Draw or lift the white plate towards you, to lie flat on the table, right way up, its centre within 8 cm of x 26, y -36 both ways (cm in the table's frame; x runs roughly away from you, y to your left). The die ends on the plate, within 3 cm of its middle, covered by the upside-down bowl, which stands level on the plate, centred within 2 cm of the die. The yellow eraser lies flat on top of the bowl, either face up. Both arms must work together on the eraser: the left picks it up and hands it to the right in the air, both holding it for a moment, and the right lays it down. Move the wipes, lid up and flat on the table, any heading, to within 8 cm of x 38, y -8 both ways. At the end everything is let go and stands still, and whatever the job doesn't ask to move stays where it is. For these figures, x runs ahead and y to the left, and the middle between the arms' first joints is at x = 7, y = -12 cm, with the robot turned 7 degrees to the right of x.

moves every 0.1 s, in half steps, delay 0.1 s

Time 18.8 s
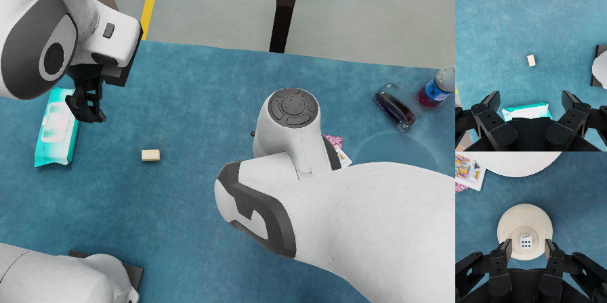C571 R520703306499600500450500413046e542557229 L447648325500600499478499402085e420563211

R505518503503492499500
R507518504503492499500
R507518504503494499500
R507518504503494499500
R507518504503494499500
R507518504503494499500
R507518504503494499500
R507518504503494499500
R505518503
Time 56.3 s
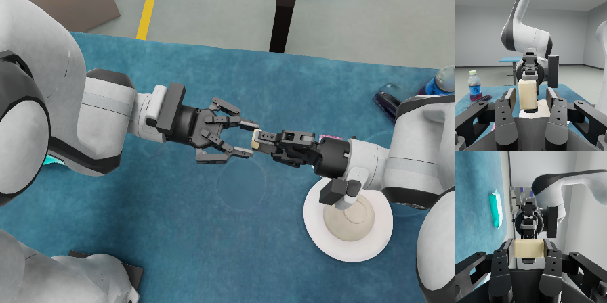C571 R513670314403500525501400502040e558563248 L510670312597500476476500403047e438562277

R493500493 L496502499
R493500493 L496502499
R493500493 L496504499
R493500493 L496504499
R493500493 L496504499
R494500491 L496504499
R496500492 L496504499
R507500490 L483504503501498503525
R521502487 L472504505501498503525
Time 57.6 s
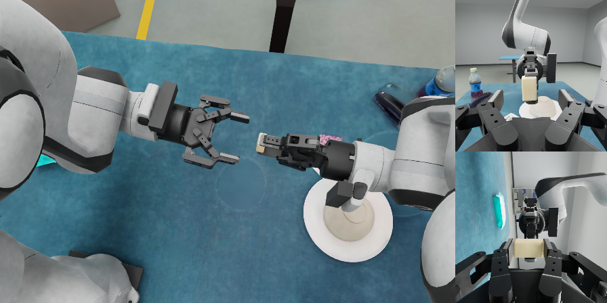C571 R516672312403503524498400503040e558562247 L505671314597503476476500403076e436561277

R550506476492500468490 L407514519501496527500
R545506473491500463490 L404516517500496532500
R543504469490500462490 L398514518499494533500
R543502464490500462490 L397512517499494533500
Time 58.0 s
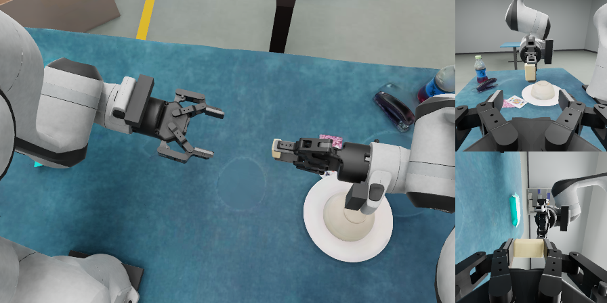C571 R524675310404517523484402506040e559560241 L493674317596515477477501403076e431560273

R545504463490502462490 L394514518499494533500
R536500469493502471490 L420508511498494525500
R536502469493502471490 L420510511499494526500
R538506468491502470490 L416516511498496528500
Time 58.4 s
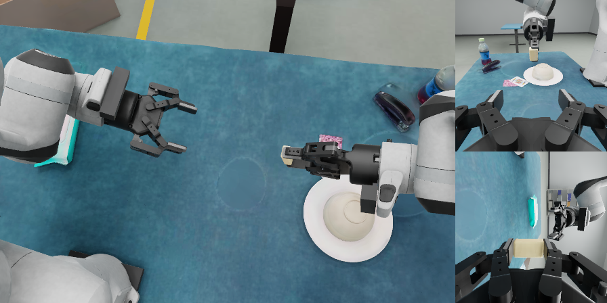C571 R529677307408534521468406510040e557558231 L479676320594529479478500402076e426558267

R545512465490502464490 L403520512499494531500
R536506471493502471490 L420512511498494525500
R536504471493502471490 L418512514499494526500
R537506470492502468490 L412514516498494528500
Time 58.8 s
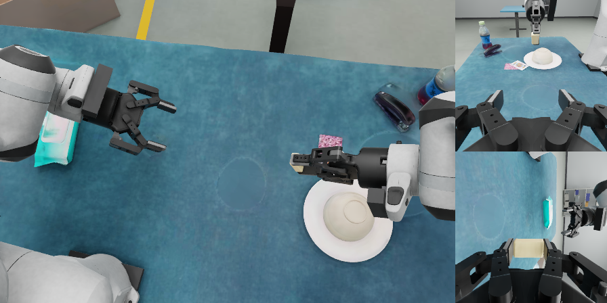C571 R534679304414547519455412514040e556557224 L469678322589540481480500402076e424557263

R541512468491502463490 L402516520500494532500
R532506474493502471490 L420510518498494525500
R532504474494502469490 L416510521499494526500
R536508471494502467490 L410512519498494528500
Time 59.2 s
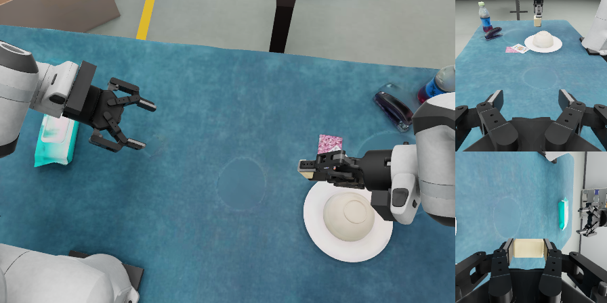C571 R538682301421559516444419517040e554556218 L458681324584552483481499402076e422556260

R543512469491502463490 L399518521500494532500
R535506473494502469490 L417512519498494525500
R535506473494504469490 L414510519499492526500
R541508472494504467490 L410514519498492528500
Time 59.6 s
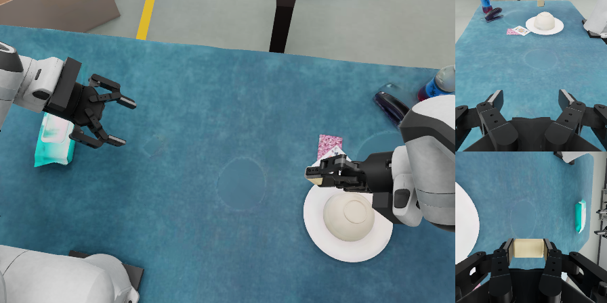C571 R543684299429570513433429520040e552556213 L446683327577562485482499402076e421556258

R546512468492502461490 L397516520500492532500
R537508474494502469490 L417510516499492523500
R537506474497502469490 L414510517499492526500
R541508475496504466490 L409512516498492528500
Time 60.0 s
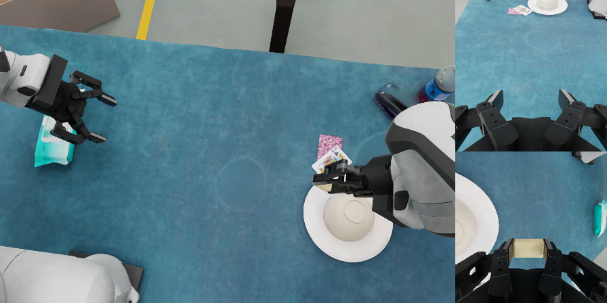C571 R547686296440579509424440523040e550556209 L435686329569571488484499401076e420556257

R548512472494504462490 L397516520500492532500
R538508475495504468490 L418510514499494526500
R538508475495502468490 L412512516499492526500
R544508474495502465490 L408514515498492528500
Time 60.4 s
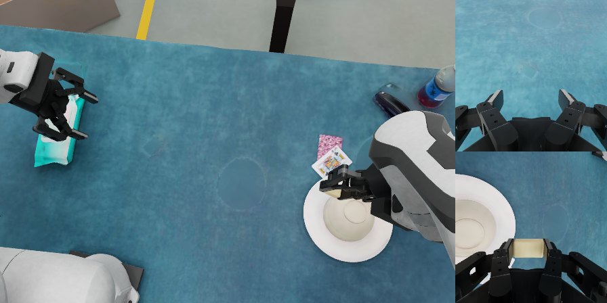C571 R552689293451587506416452525040e547557206 L424688332560580490485499401076e419556257

R550512473494502462490 L394518518499492531500
R541506479497504469490 L413516514498492525500
R542506478498502467490e458508469 L411518514498492525500
R546508475497502464490e454510471 L403524514498492528500
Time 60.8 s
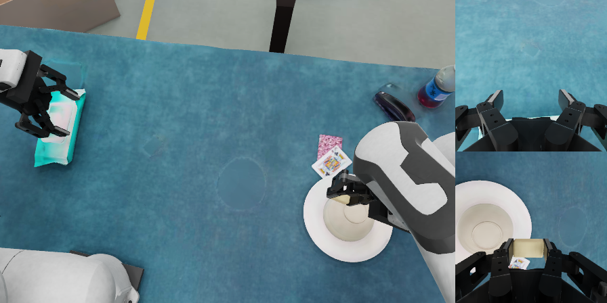C571 R556691290464593501410465526040e544557205 L413689334550586494487500401076e419556257

R552510473495502461490 L391528518498492532500
R545506477498502467490 L409526513495492525500
R542504480498502467490 L406526514495492525500
R542504480498502467490 L399530517495492528500
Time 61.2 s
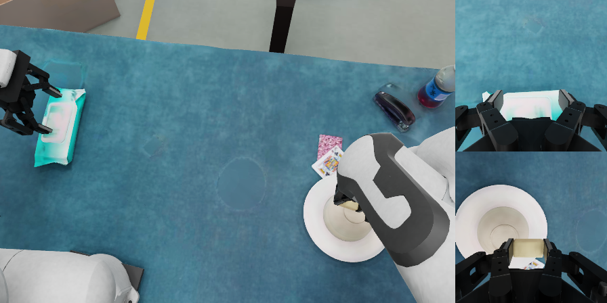C571 R561694287477597497406478527040e540557205 L402691337539592497488502401076e419556258

R544504481497502464490 L391530518498492532500
R537502484499502470490 L406528514497492527500
R532500488501502474490 L416526511495492525500
R528496490502502479490 L424524509494492523500
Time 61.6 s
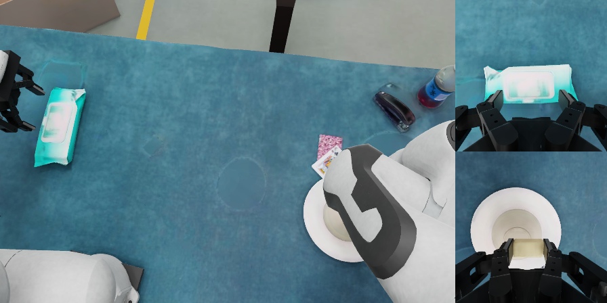C571 R565695285488599493404491527040e537558205 L391694339528596499490502401076e418557261

R527496492503502481490 L428522510494492523500
R526494494504502483490 L435520507495494521500
R525494495504502483490 L439518505495494518500
R523492494505502486490 L446516502494494515500
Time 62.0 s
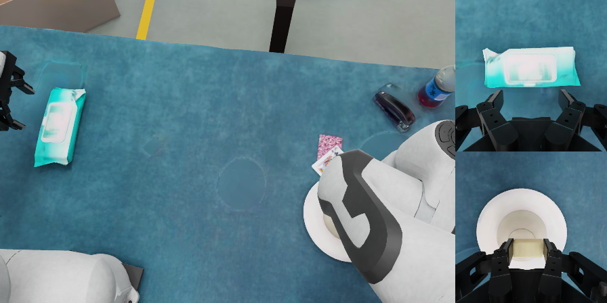C571 R566696284493599492404495527040e536558205 L385695341519598500490502401076e418557264

R522492496505502486490 L454514500495494511500
R521492497505502489490 L456514501495492511500
R521492497505502489490 L456514501497492512500
R521492497505502489490 L453514502495492514500
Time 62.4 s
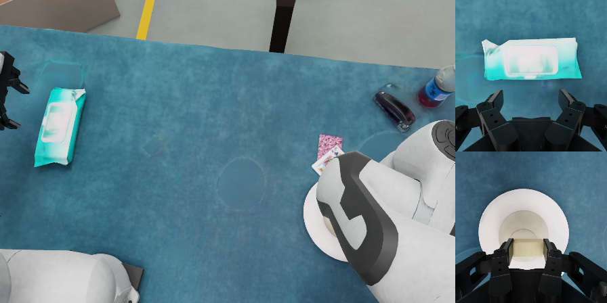C571 R566696284494599492404497527040e536558205 L382696341516599501490502400076e418558265

R518492498505502489490 L454514500495494514500
R518492498505502489490 L460514499495494511500
R518492498505502489490e475508480 L465512498494494508500
R518492498505502489490e475508480 L468512498496494507500
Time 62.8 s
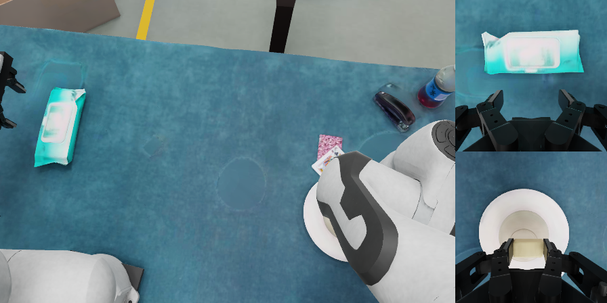C571 R566696284494599492404497527040e535558205 L379696342513599501491502400076e418558266

R518492498505502489490 L471512497496494507500
R517490500506502492490 L471510497494494506500
R516490501507502493490 L472510495494494506500
R514490500507502493490 L472510495494494506500
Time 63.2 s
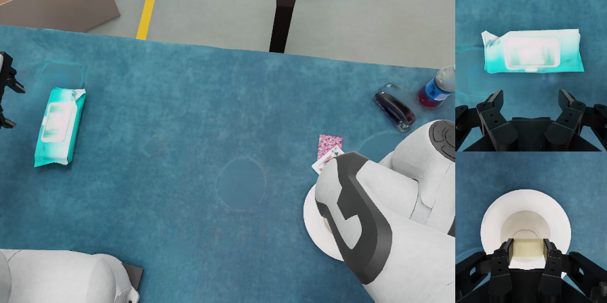C571 R567696284496600491404498527040e535558205 L379696342512599501491503400076e418558266

R514490500507502493490 L472510495494494506500
R514490500507502493490 L472510495494494506500
R514490500507502493490 L473510497494494506500
R514492500507502493490 L475510498494494506500
R513492499504502493490 L483508500497496505500
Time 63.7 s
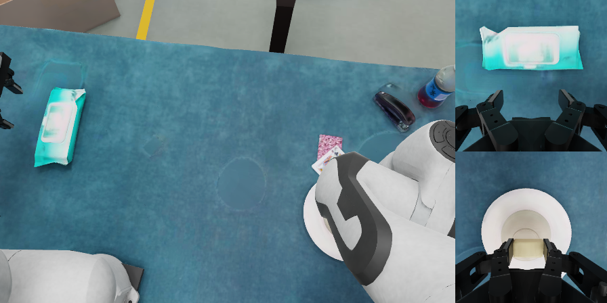C571 R567696284496600492404499527040e534558205 L377697342511599500492501400076e418558267

R509494497503502495490 L490506500
R507496497 L493504500
R506498499 L494502501
R503498499 L494502501
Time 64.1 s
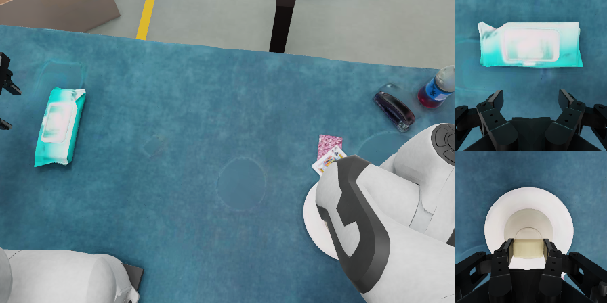C571 R568695284498600494404500527040e533559203 L376697342510599499493500400076e418558268

R503500499 L494502501
L494502501
L494502501
L494502501
L497502501
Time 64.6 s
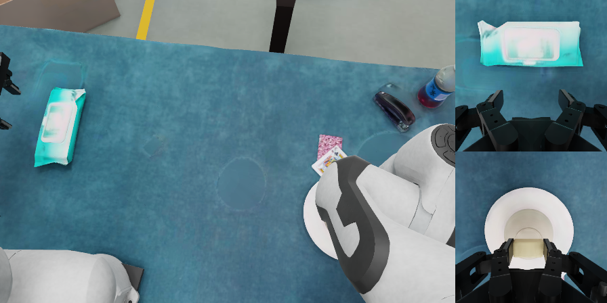C571 R568695284498600494404500527040e533559203 L376697342510600500493500400076e418558268

hold
hold
hold
hold
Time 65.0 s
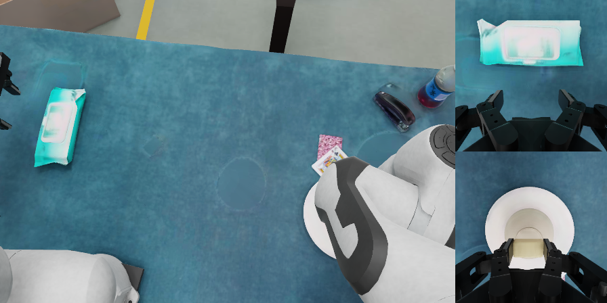C571 R568695284499600494404500528040e533559203 L376698342509600499494500400076e418559268

hold
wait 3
R500508500 L501512498
R500516500 L503524499498502499500
R500530500 L508550498
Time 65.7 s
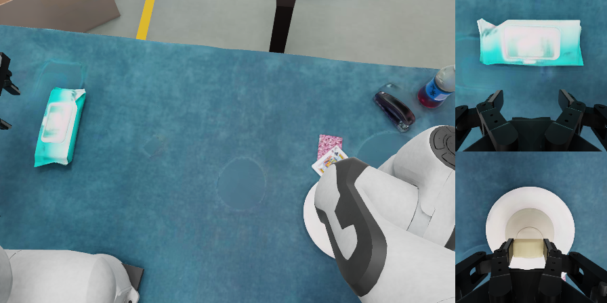C571 R569695284499600495404501528040e533559203 L376698342509600499494500400076e418559269

R499540502 L512568501501504498500
R496546502 L518574502502506497500
R493542503 L517572500502506497500
R492536504497500505490 L516562498502506497500
